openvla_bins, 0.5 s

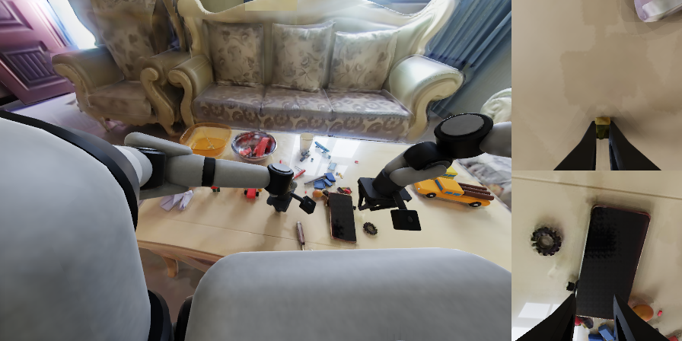R 322 106 470, -1 70 72, -100 -4 3, 29. L 86 139 598, 0 70 72, -48 63 -61, 9. Base. Camera 538, 0 -70 -72

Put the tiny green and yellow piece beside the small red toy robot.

128 128 128 128 128 128 84 106 98 95 132 141 133 0 128 128 128
